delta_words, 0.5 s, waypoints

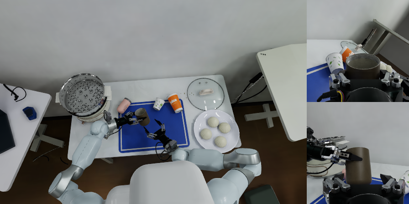R -42 1170 392, -62 17 77, 79 14 60, 89. L -84 1161 446, 89 25 38, 46 -54 -71, 75. Camera 1313, -1 91 42, 100 1 0

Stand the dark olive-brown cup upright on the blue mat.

R left 20 up 27 away 48 tipnear 20 cw 12 tipleft 10 close 16 L right 6 down 41 near 10 tipaway 21 ccw 4 tipleft 16 close 12
